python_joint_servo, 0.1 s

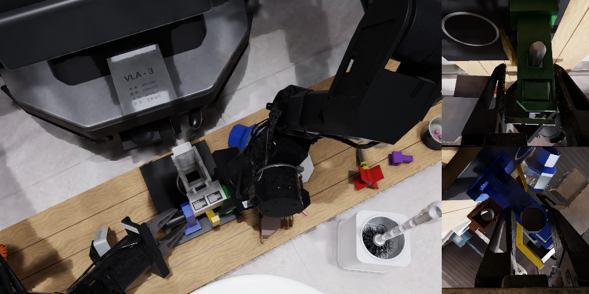R joints 21 145 -109 30 51 119, 278 -25 205, -43 82 -37, -71 -6 70, 28. L joints -31 125 -51 -39 -8 -116, 266 59 211, 5 -52 -85, 100 7 2, 40. Camera 427 4 912, -33 12 -94, 34 94 0
right.servo_j([0.362, 2.525, -1.904, 0.527, 0.892, 2.085])
right.gripper.move(0.028)
left.servo_j([-0.536, 2.176, -0.895, -0.678, -0.141, -2.021])
left.gripper.move(0.040)

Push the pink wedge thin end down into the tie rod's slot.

right.servo_j([0.362, 2.525, -1.904, 0.528, 0.890, 2.085])
right.gripper.move(0.029)
left.servo_j([-0.523, 2.177, -0.896, -0.669, -0.124, -2.020])
